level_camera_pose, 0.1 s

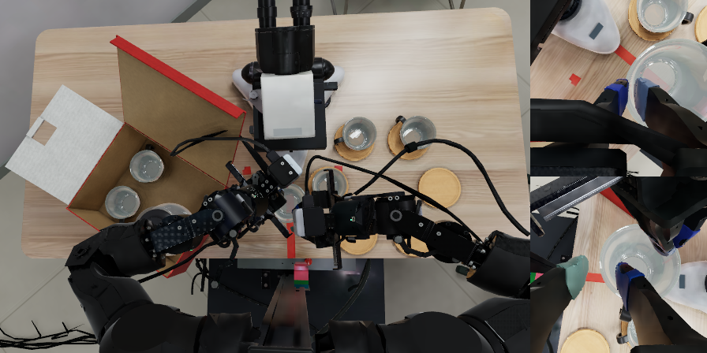R 4 720 21, -73 68 -2, -7 -5 100, 24. L -31 743 81, 35 89 28, 63 -1 -77, 6. Camera 926, -7 99 14, 100 7 0
R501680255427568498493495600024 L492686270535589528563499423006

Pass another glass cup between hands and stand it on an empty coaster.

R500682255427568498493495600025 L492686270535589528563499423000
